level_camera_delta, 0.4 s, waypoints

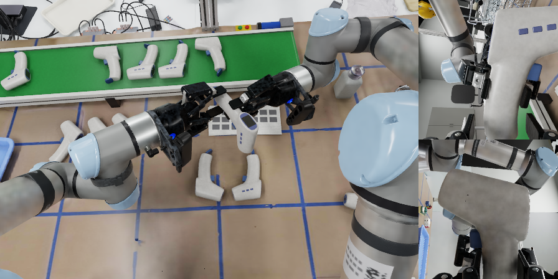R 24 530 305, -83 -23 -50, 23 -97 6, 40. L -4 526 328, 81 25 53, -12 96 -26, 59. Camera 815, -5 91 40, 100 5 0

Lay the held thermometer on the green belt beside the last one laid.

R500499500500500500460 L504501503500500500458
